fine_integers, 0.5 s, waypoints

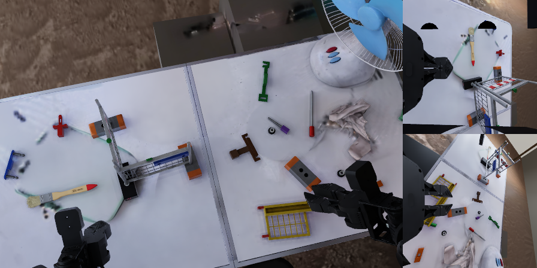R 254 -306 92, 49 32 -81, 31 -93 -18, 23. L 356 214 53, 45 -9 -89, -15 -99 2, 0. Camera 150 21 1112, 32 -11 -94, -33 -94 0
25432,-30565,9160,-27350,-3707,-8037,2317,35574,21371,5253,29896,-2197,7218,0

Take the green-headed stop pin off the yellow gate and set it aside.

23425,-39861,4685,-31051,3473,-5968,2422,35572,21370,5252,29891,-2196,7203,0
